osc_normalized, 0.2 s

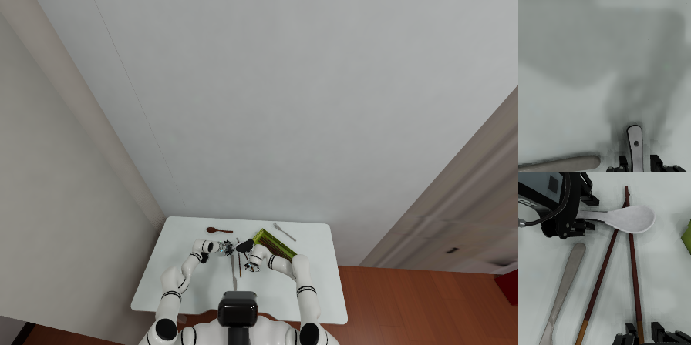R 399 -7 39, 23 13 -96, 49 -87 0, 22. L 508 122 25, 37 -28 -89, 91 29 29, 29. Camera -73 -64 1306, 70 1 -72, 1 -100 0

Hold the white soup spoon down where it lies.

[0.000, 0.000, 0.000, 0.000, 0.000, 0.000, 0.28, 0.012, -0.007, -0.021, 0.000, -0.013, 0.005, 0.35]
